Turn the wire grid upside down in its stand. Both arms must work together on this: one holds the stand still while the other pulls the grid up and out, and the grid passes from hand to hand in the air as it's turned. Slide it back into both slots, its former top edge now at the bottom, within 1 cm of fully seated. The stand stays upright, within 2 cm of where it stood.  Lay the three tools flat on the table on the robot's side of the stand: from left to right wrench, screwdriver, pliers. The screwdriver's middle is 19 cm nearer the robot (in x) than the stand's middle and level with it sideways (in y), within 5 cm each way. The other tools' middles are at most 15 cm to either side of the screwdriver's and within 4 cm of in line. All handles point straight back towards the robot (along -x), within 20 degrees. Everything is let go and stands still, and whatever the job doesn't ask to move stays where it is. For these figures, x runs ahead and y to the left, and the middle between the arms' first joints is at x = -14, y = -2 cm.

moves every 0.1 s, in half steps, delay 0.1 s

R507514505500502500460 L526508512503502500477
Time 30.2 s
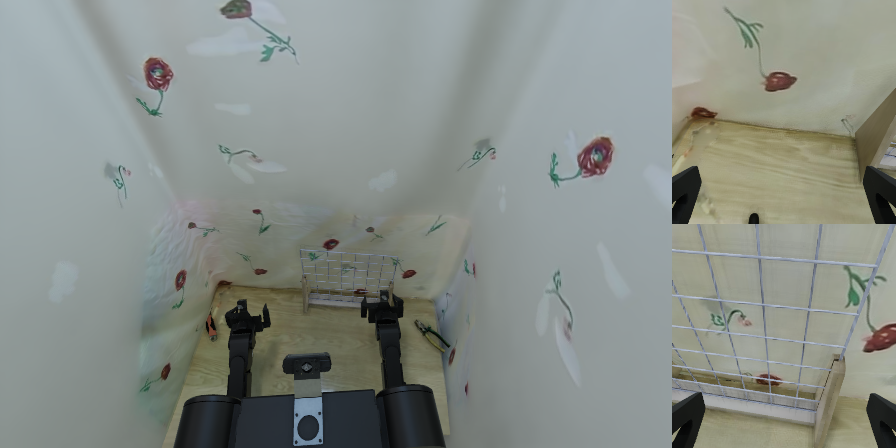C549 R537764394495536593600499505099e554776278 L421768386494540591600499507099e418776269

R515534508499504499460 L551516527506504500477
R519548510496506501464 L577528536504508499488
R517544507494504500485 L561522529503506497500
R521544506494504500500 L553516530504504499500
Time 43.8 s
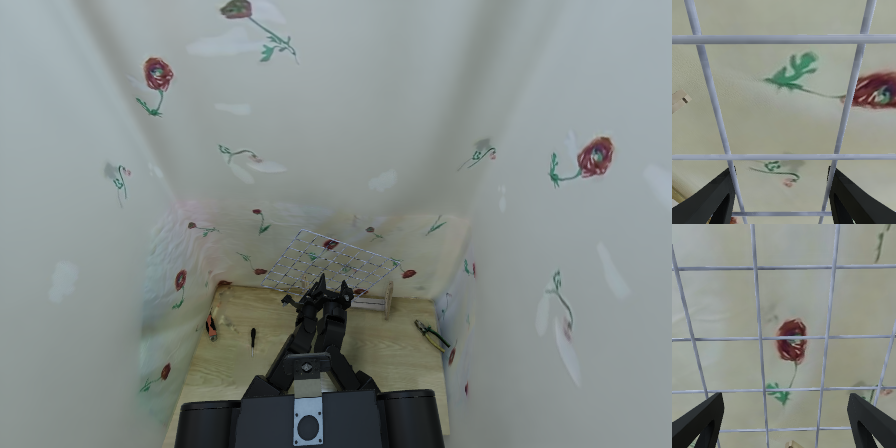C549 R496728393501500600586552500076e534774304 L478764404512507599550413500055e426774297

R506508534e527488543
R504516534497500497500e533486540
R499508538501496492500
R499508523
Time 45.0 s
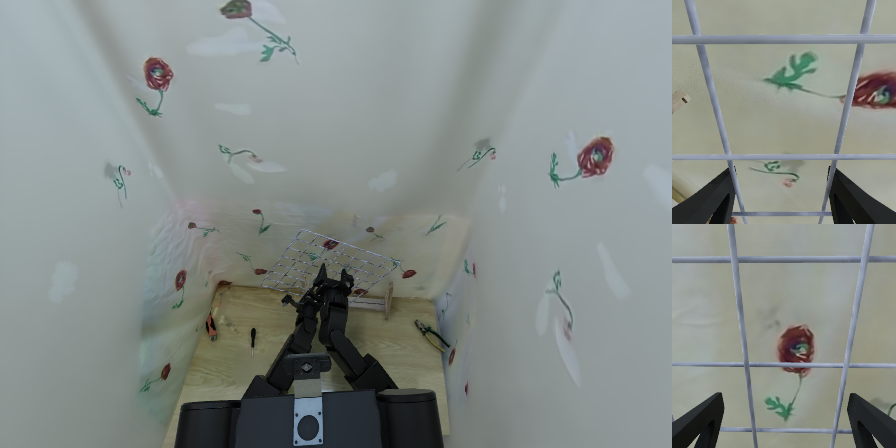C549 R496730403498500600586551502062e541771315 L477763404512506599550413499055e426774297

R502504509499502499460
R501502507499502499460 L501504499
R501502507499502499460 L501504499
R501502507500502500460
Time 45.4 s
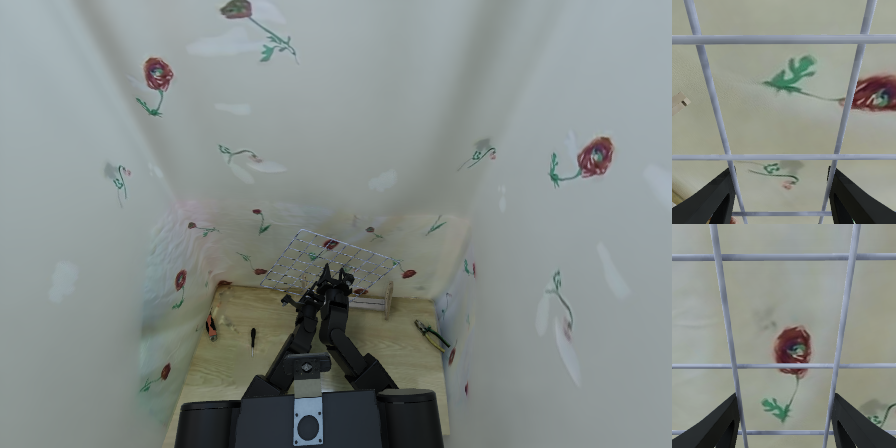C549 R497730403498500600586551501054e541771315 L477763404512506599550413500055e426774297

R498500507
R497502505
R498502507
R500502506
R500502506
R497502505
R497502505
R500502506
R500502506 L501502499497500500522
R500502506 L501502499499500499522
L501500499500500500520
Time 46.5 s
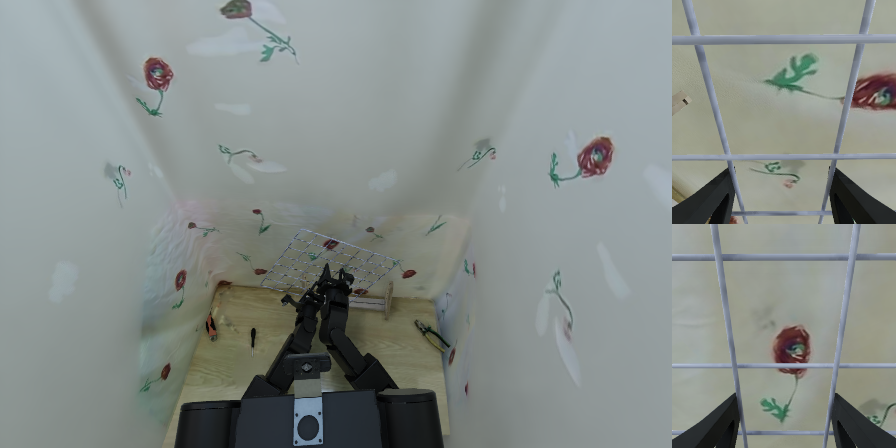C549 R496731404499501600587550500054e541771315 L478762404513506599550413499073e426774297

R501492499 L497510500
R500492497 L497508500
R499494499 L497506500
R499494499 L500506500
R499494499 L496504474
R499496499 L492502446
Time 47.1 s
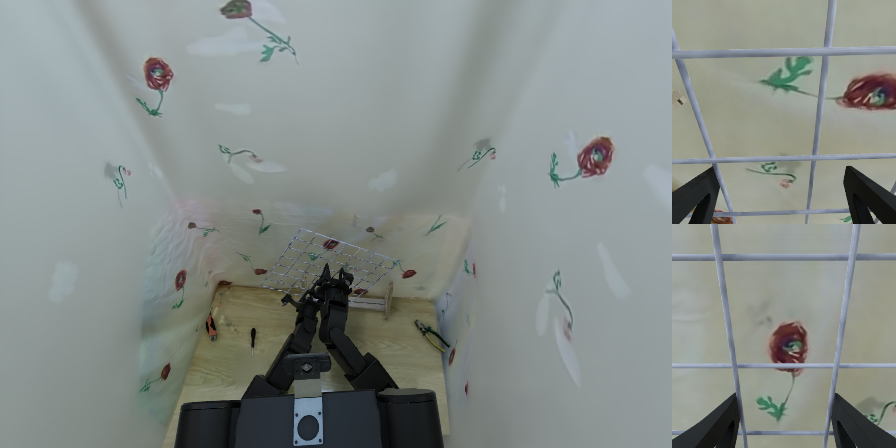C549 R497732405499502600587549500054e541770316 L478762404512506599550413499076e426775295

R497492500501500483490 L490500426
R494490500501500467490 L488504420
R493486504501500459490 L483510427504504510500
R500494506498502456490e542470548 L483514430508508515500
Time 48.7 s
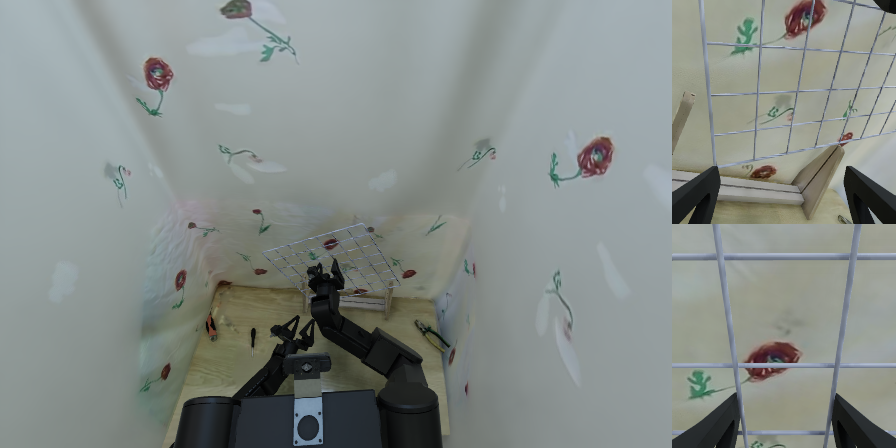C549 R491727407505502600587451497054e556755337 L470772374545492589576452456076e391765282

R511512512500504457490e524484509 L474542507511514530500
R513516512498506459490 L467534523512512532500
R516510515503506458490 L463534540511510530500
R515512514501504456490 L461534550509510532500
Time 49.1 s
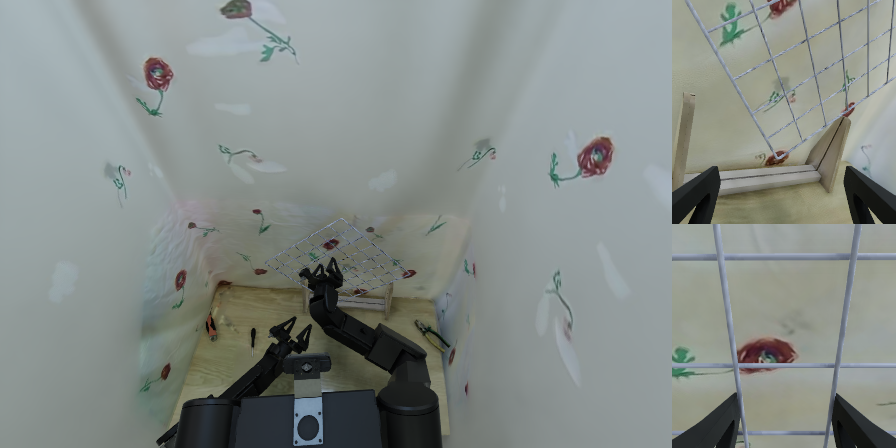C549 R491728408507501600570429496054e559752339 L467777376556493582578470444076e385760288

R513514512500504460490 L459536565509508532500
R516514512502506463490e518490503 L457530572508508530500
R516512512502504472490e512498495 L461528559504504523500
R518518511497504476490 L458528558504504523500e495482537
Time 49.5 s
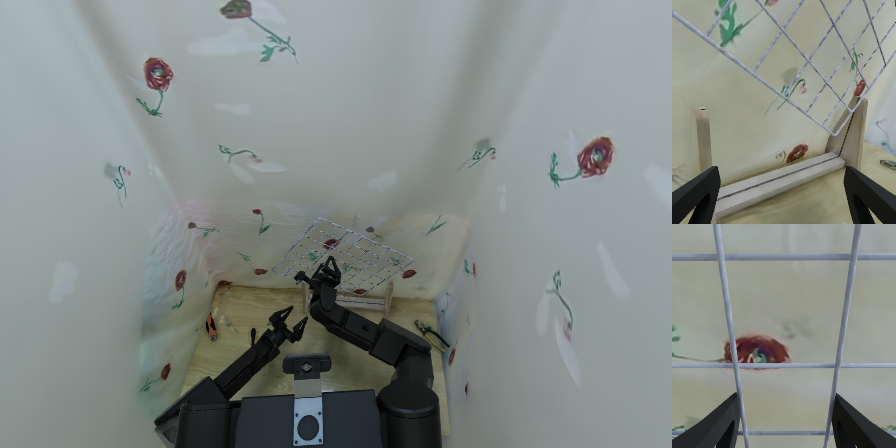C549 R491729409507498600552415495054e562748342 L463779387562497578577486438076e382756297

R521520511498506470490 L462532560504506526500
R522514513502506472490 L458526567506500522500
R522510516502506469490 L470512545505498512500
R523516514500506460490e518492500 L487514512
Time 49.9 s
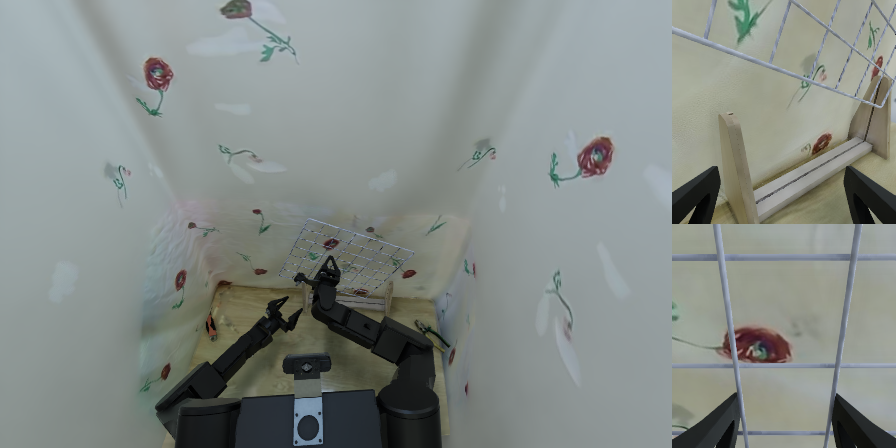C549 R492731411508498600534406495054e563746343 L457781399565501576576499435076e381753305

R526518517501506456490e520492498 L495516497
R529522517498506462490 L496516496
R528528529498506467490 L495516497
R526520538502506475490 L495516497
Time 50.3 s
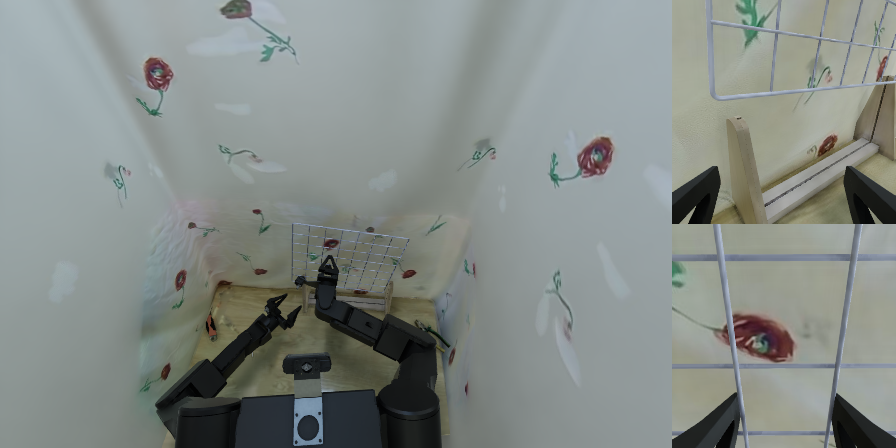C549 R493734413508497600511401496054e565744344 L457781399565502576576499435076e381752306

R525516537501506480490 L496514496
R523516533501504489490e503500497 L499510496
R521514527502504493490e502506493 L499508496
R524518521499508499490 L500506497
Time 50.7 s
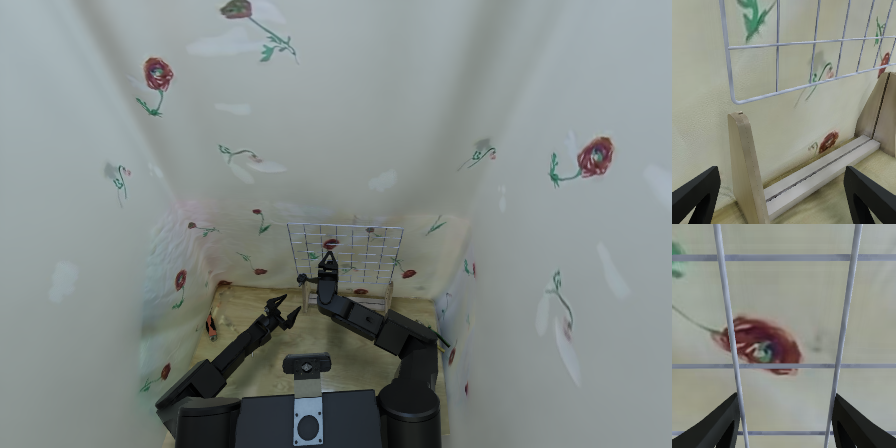C549 R494735419507494600500400494054e566742346 L457783399565503576576500435076e381752306

R517524517497506497490
R510522515
R509518516
R508514515
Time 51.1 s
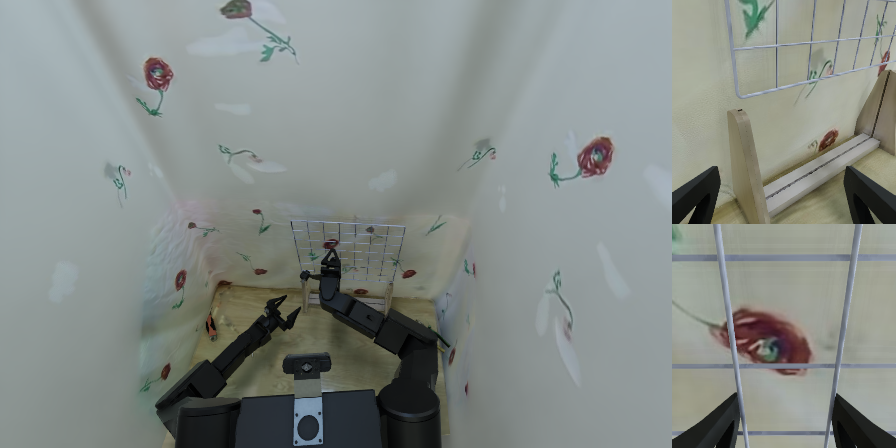C549 R496737422509495599499400495054e566742346 L457783398565503576576499435076e381752305

R508510512
R508506506
R507502505
R505502503
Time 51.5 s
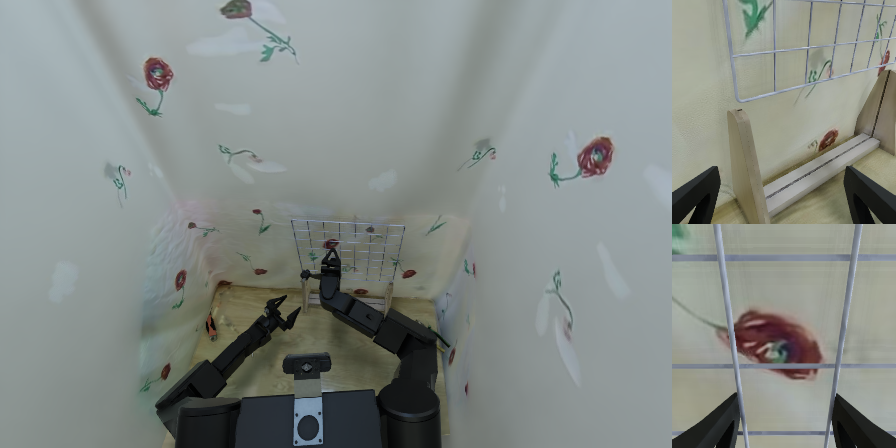C549 R496738424509495600499400496054e565742346 L457783398565503576576499435076e381752305

R505502503
R505502503
R504502502
hold
hold
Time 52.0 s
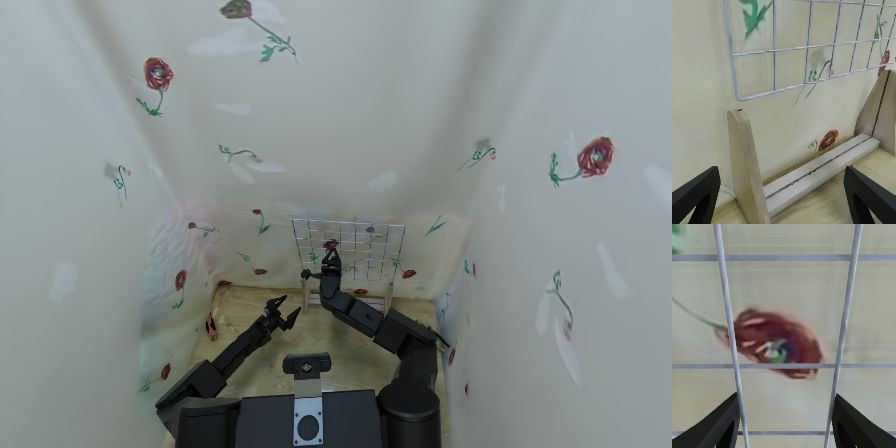C549 R497738424510495599499400495054e565742346 L457783398565503576576500435076e381752305

hold
R500506494501500501490
R499508490
R498514491
R495516488500498500490
R495520486501498501490
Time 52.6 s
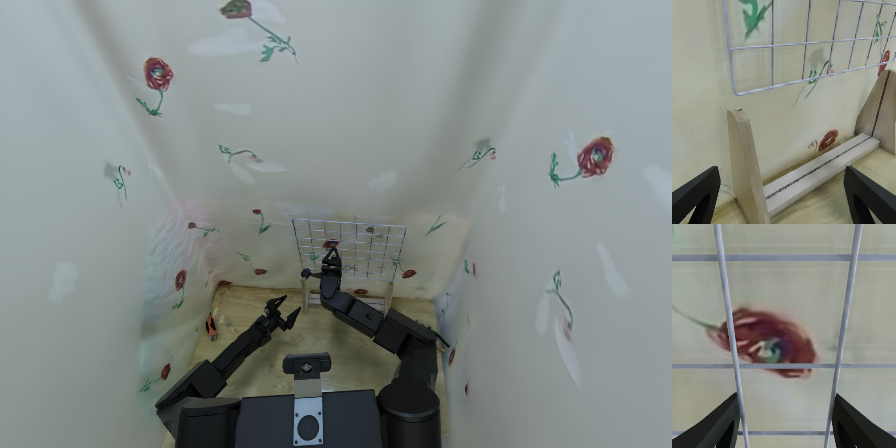C549 R497737424510492599500400492054e565742346 L457783398565503576576500435076e381752305

R495524486
R496520490
R496514493
R496512493
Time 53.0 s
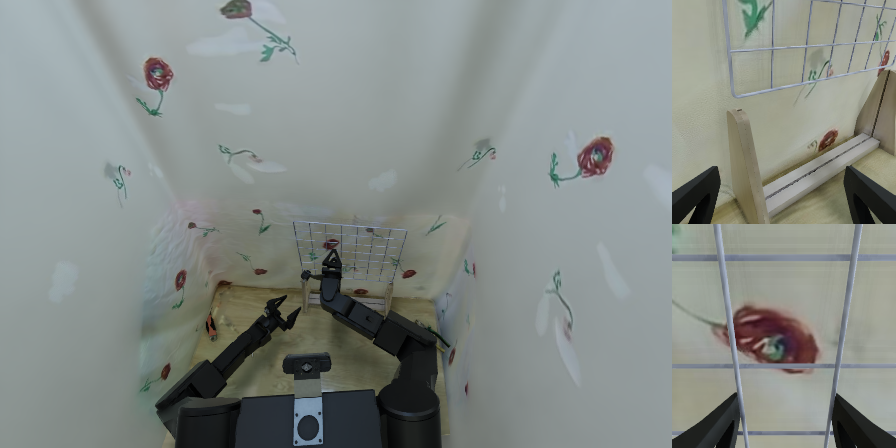C549 R497738423510492599501400492054e565743345 L457783398565503576576499435076e381752305

R496512493
R498512494
R499510496
R499508496
hold
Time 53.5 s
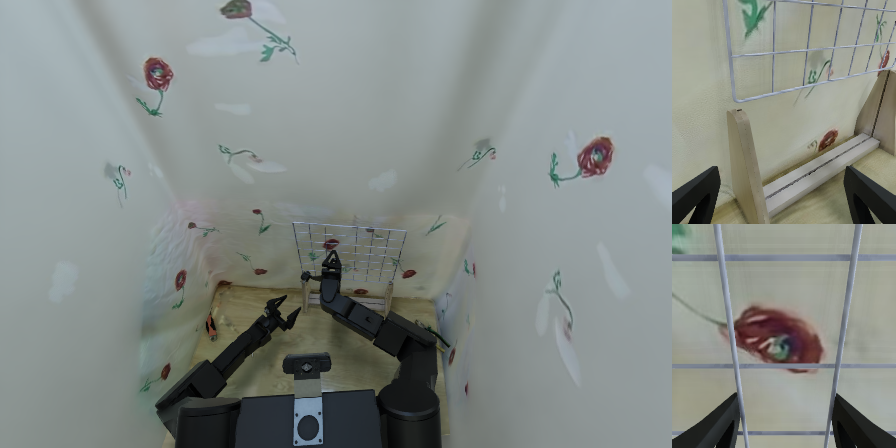C549 R496739422510492599501400492054e565744345 L457783398565503576576499435076e381752305

hold
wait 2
R499508501499498499490
R497512500
R500512500
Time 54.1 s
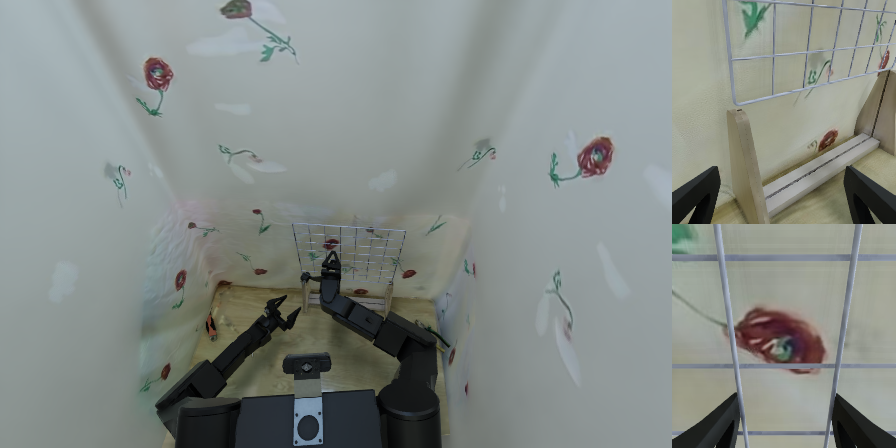C549 R496740422508493599500400493054e565744345 L457783398565503576576499435076e381752305

R503510500
R501508501
R501508501
R501512504
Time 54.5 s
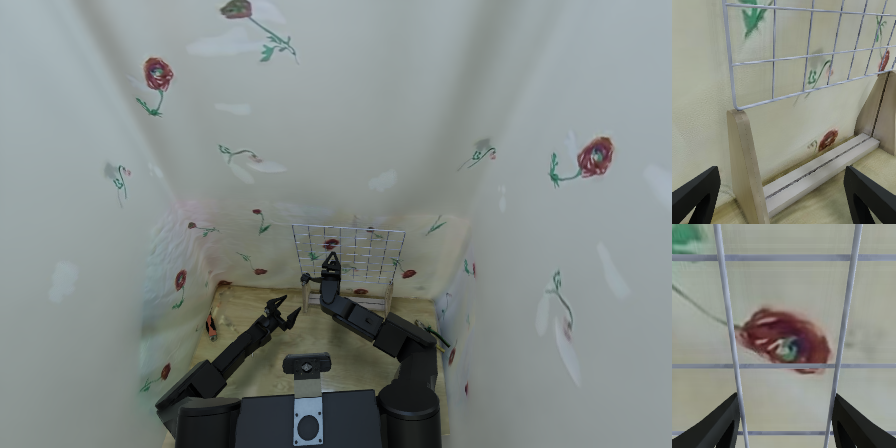C549 R496741422509492599500400492054e565744344 L457783398565503576576499435076e381752305

R500512506
R501512507
R498510507
R498508507
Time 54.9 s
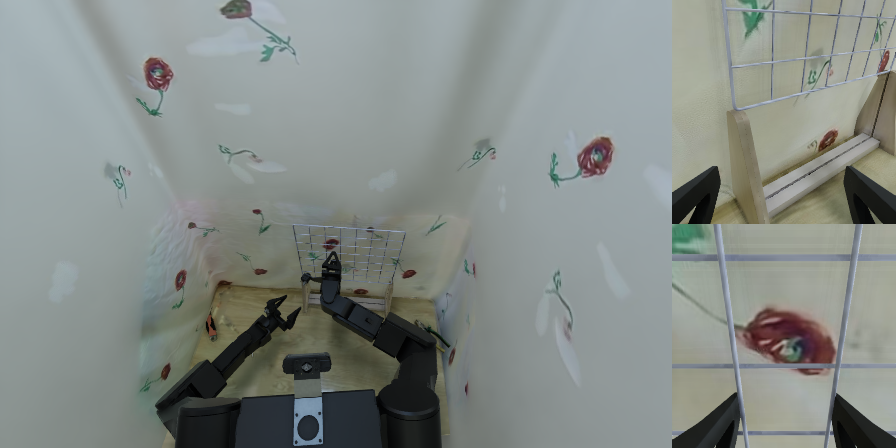C549 R496742423509492599500400492054e565744344 L457783398565503576576499435076e381752305

R498504504
hold
hold
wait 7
R501532501
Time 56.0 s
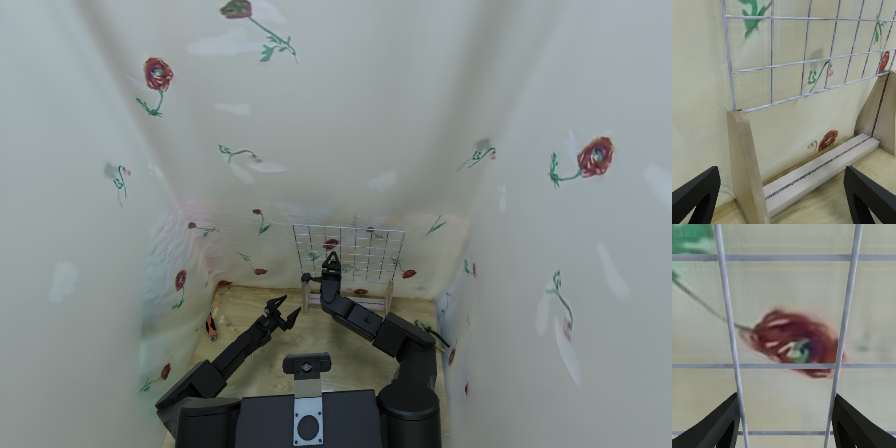C549 R496743424509493599500400493054e564745344 L457783398565503576576499435076e381752305

R500562503
R501562501495502497490
R504568504489502496490
R505564512492500499490
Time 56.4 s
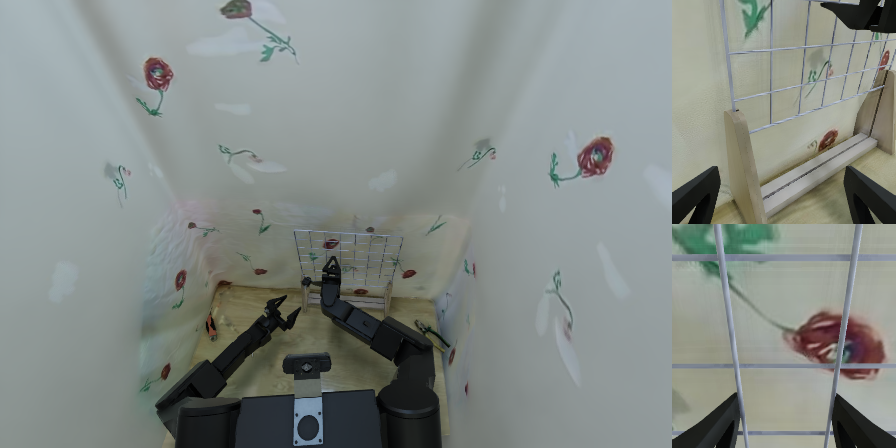C549 R496754424508495600500400495054e562748342 L457783398565503576576499435076e381752305

R501548510494500500490
R504564507493502498490
R505576503494502500490
R504562502493502498490
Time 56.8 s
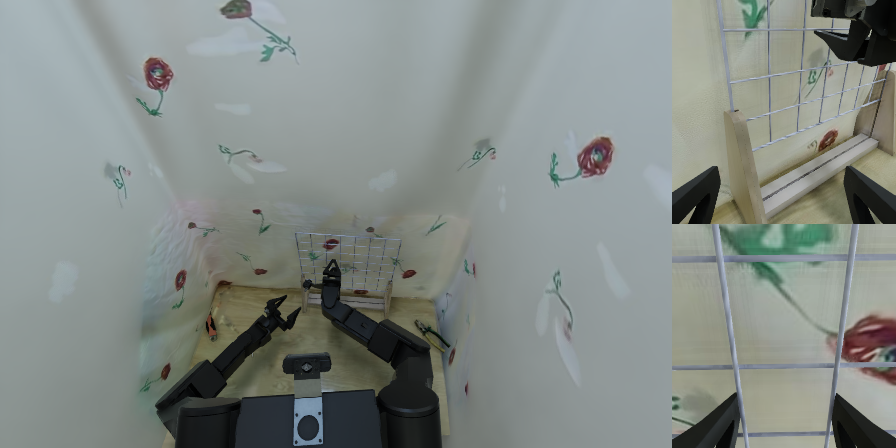C549 R496761426508496600502400496054e560750341 L457783398565503576576499435076e381752305

R506562500495502497490
R504558502
R501554501
R506556500495502494490
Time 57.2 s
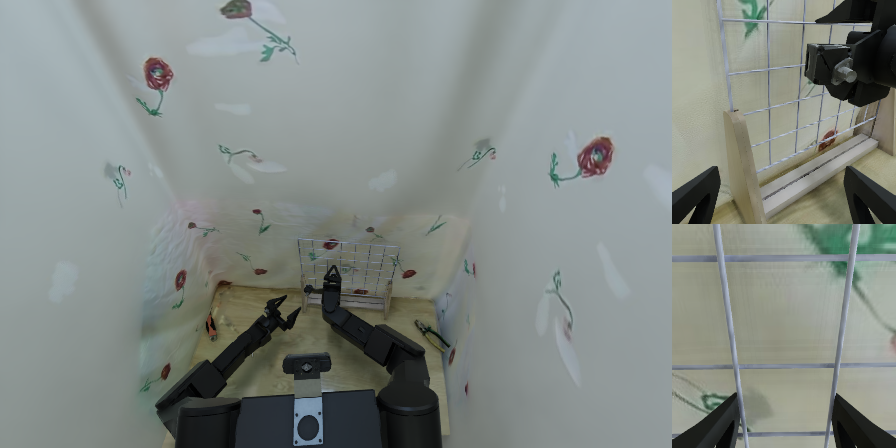C549 R496774427508499600502400499054e556753339 L457783398565503576576499435076e381752305

R505544503
R501538501
R500534500497502497490
R501524499
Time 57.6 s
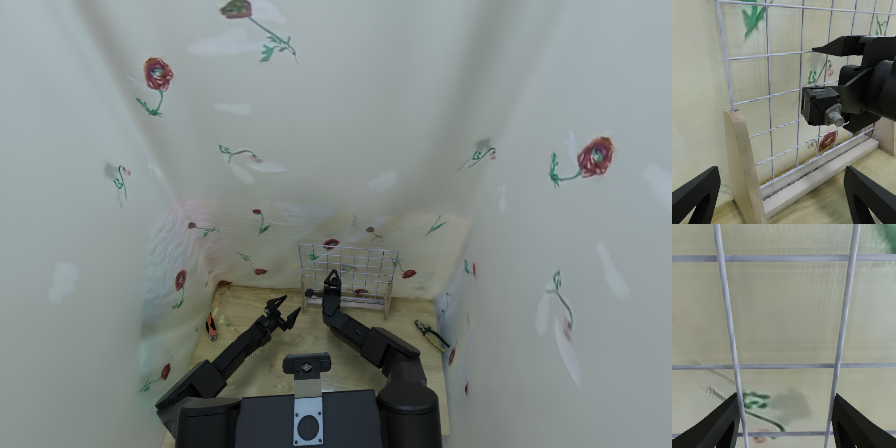C549 R496781427509501600501400501054e553754339 L457783398565503576576499435076e381752305

R501516499
R501516499
R501520499
R501520499
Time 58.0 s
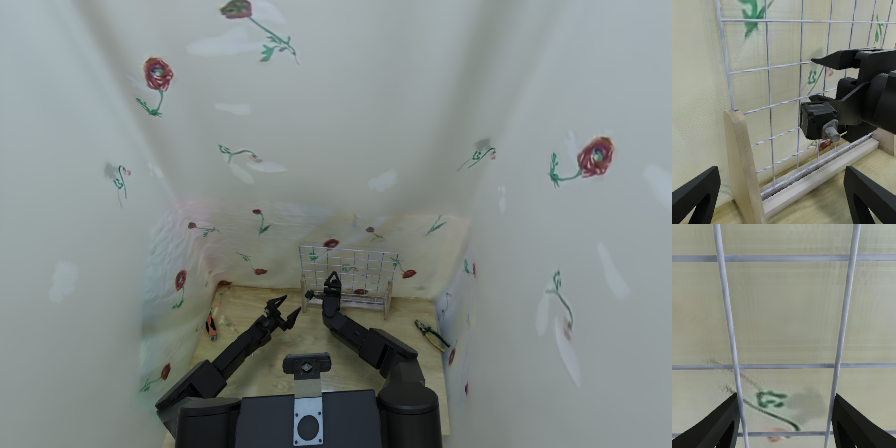C549 R496784427509501600501400501054e551755338 L457783398565503576576499435076e381752305

R501518499
R500516500
R501512499
R503512497
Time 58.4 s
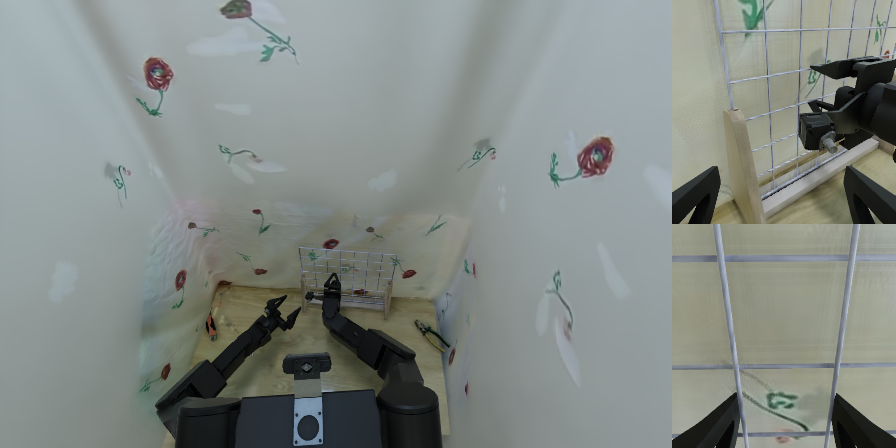C549 R496785427509500600500400500054e550755338 L457783398565503576576499435076e381752305

R503510497
R503510497
R503510497
R503510497
R503510497
R503510497
R503508497497500500523
R503510497497500500523
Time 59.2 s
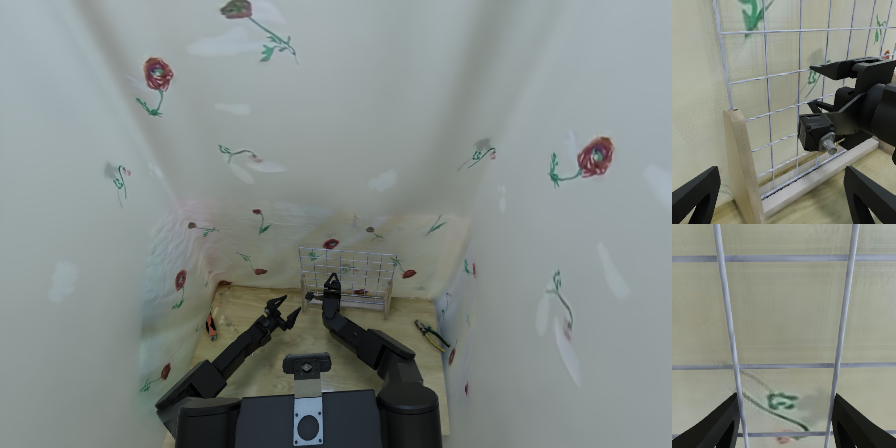C549 R496785427509500600500400500055e550755338 L457783398565503576576499435076e381752305

R503508497497500500520
R504508499
R503506497
R503506497
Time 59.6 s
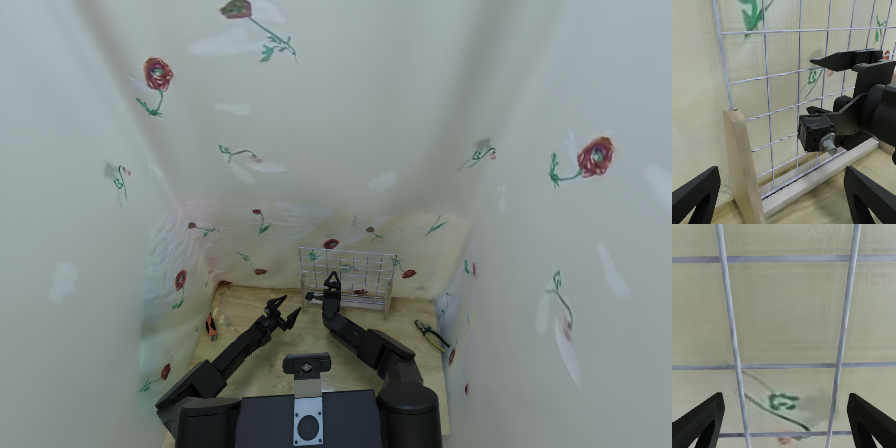C549 R496786427509500600501400500075e550756338 L457783398565503576576499435076e381752305

R503504497
R500502470 L489508499490496504500
R497498442 L479518497483492507500
R490496440 L479510494487492503500
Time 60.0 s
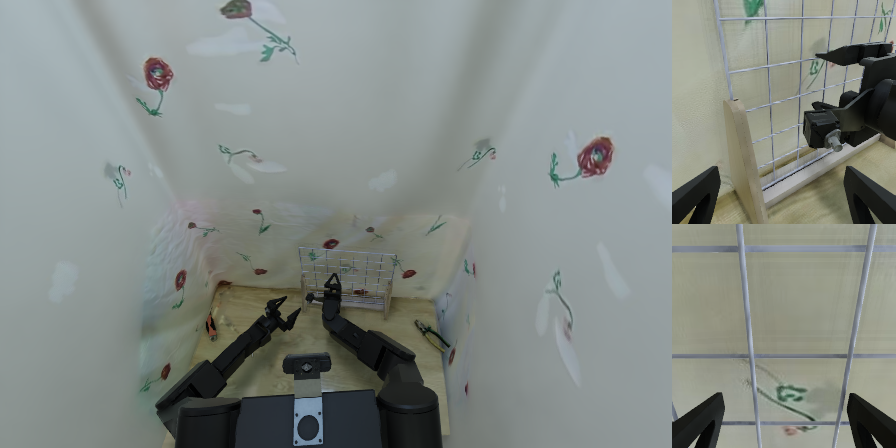C549 R496788424511502599500400502075e550757337 L456786398564509576577498436076e381752305

R499494442498500504485 L478502496487494503500
R511490440498506504485 L467504499483490505500
R505490445498502504492 L466500501488492505500
R518504444490508509500 L470504497487492503500
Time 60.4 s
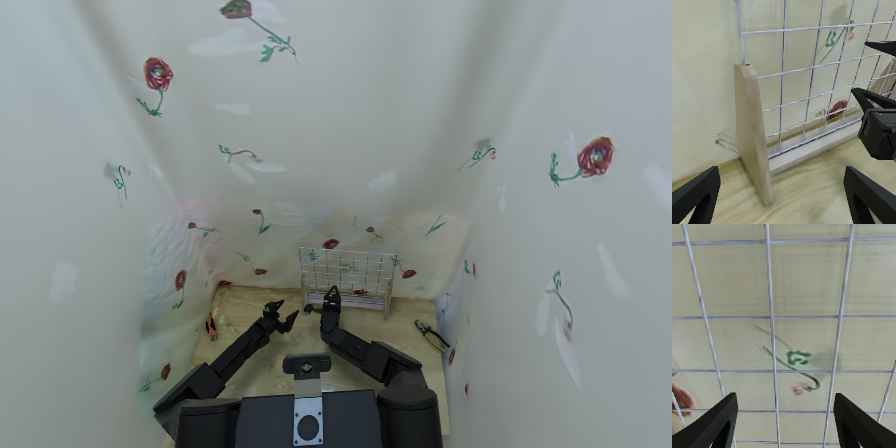C549 R497790411514507599503400507059e555761330 L452791397559522578581493441076e380752303

R533508447485518513500 L468510497480490504500
R528502462489514512500 L473502497487494503500
R532506464488516513500 L470502500488492505500
R545508460482524516500 L465510499481488506500
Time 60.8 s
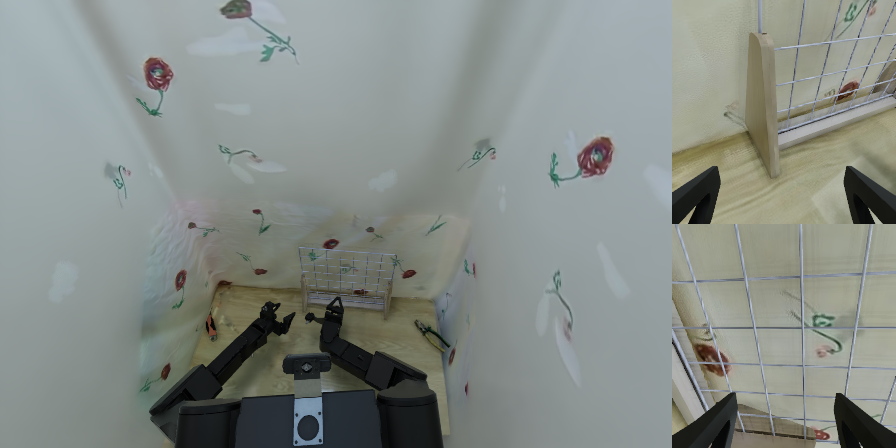C549 R500793402523518596510402516059e558764323 L449795396554533577584489446076e378752302

R550514451481526517500 L462512496478488506500
R550518448481526517500e517524437 L461512495478490509500
R549516449479526519500e511526434 L460510498480488507500
R547516448478528520500 L462508499478488506500
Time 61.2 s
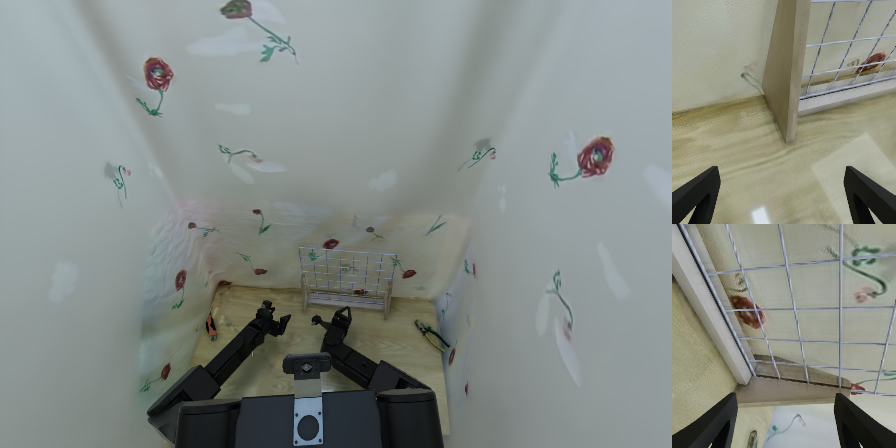C549 R512800391540539583526408530059e561767314 L442801395544551574589486457076e377751301

R540508451480526520500 L463510501478488506500
R540506457483526520500 L462510502480488507500
R543510454482526519500e494520430 L460506503480488507465
R547516450481526517500e489522421 L459506505480488507465
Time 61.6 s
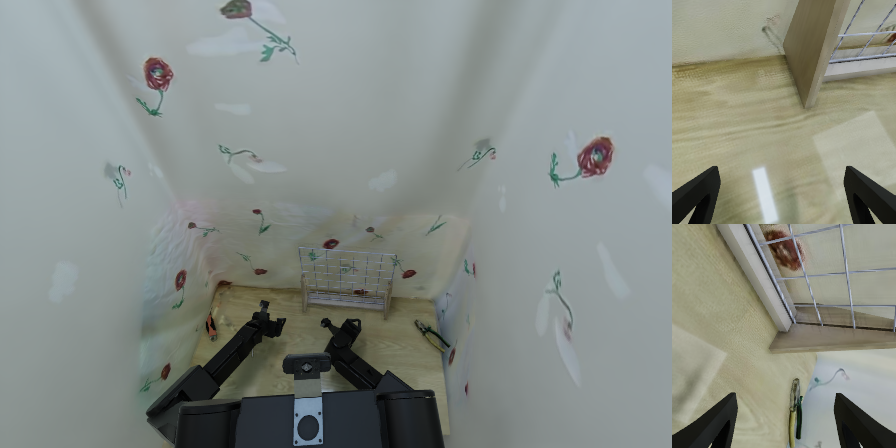C549 R521805381548556567542418538059e562771303 L437808392536567565593483467063e377751301

R546518449480530523500 L458502510481488509478
R541514459480526523500 L455500516481488509500
R554508474483524520500e499508450 L459502514480488507500e502496514
R561512475483522520500e499506448 L458510513481488509500e505498514
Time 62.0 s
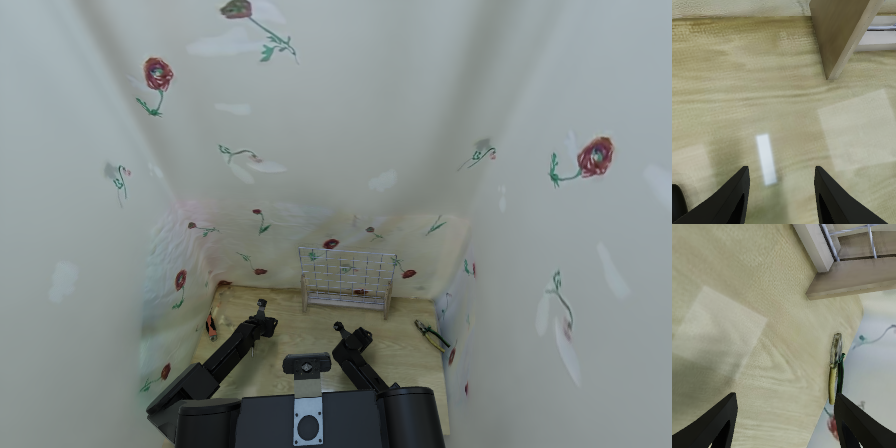C549 R529810371550571549559430542059e562773293 L432811390529578556595483475039e377750302

R539508481489518518500 L468502515491490505500
R540502497493514514500 L482500516490492504500
R552508502489516521500e508498482 L481502514486492505500
R559504504491514514500e504500480 L482500519490492504500
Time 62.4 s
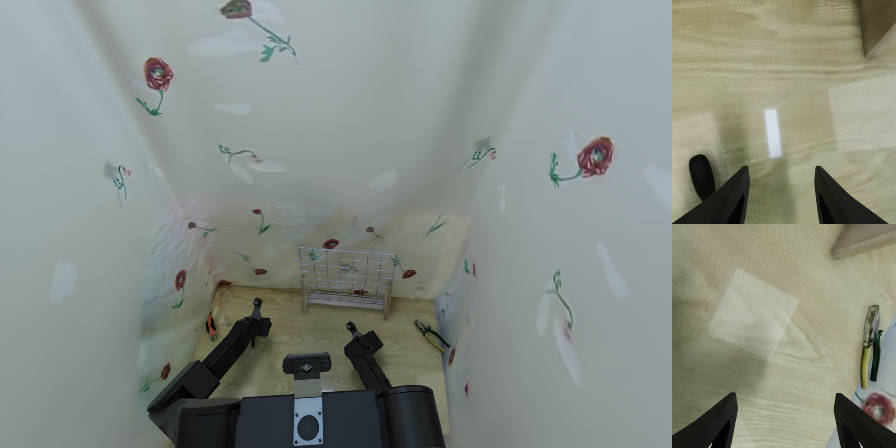C549 R538816367543584532573447542059e563774286 L425815390520586546598486484039e377750304

R563506508493512514500 L482500513490492504500
R560514514492508521500 L484506506486492505500
R585512521492510515500 L484506509486494505500
R601512533494510511500 L485504513487494503500
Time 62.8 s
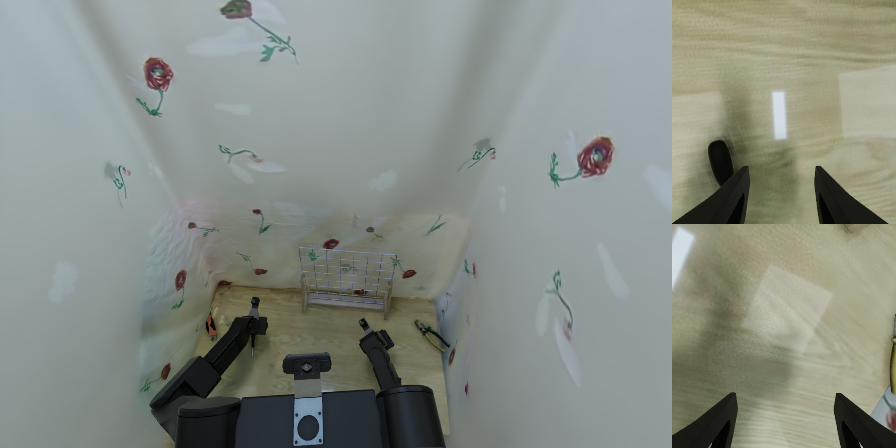C549 R545819367532592524582461541059e565773284 L421818389515591539599488490039e378749306

R589508547498506513500e538484531 L482506513487492503500
R586500558501504513500e534482539 L482506510487492503500
R564496542499506508500 L489502512491494502500
R568498541500504506500 L489500512491494502500
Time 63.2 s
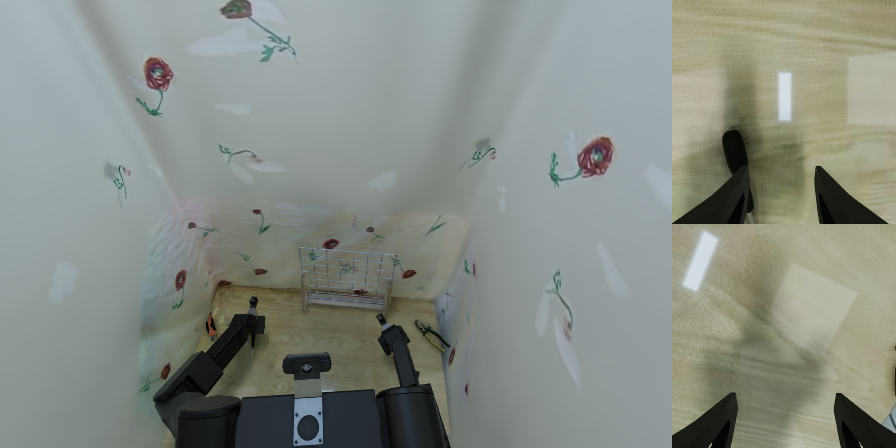C549 R559823372521596520587472541059e572770287 L417821389510595530599491495039e380749309

R562504549501500513500 L488502511489494502500
R584502559501502510500 L484504512487492503500
R571494547501504504500 L487500512491494502500
R567496542501502507500 L489502512491494502500
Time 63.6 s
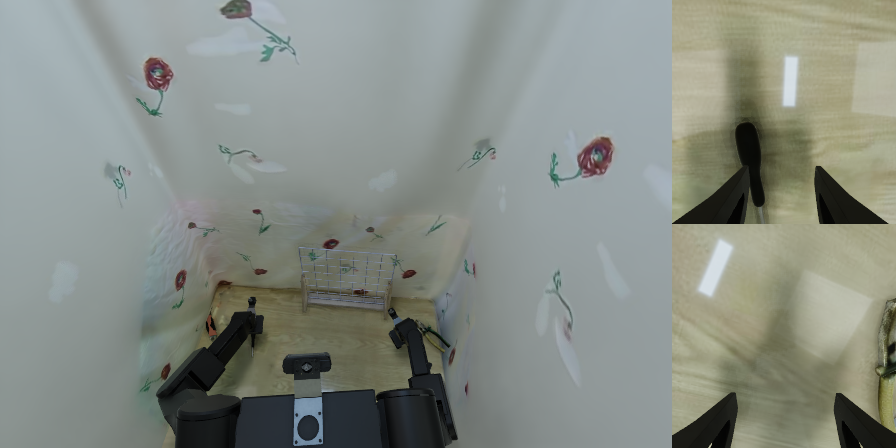C549 R570825380512598518589481541059e579766295 L414823388506598521600493501039e381748313

R562504546499498514500 L487504509487494503500
R585500553498504510500 L485506510487492503500
R574492547502506506500 L488500513493494501500
R557496535500504506500 L489498512494494502500
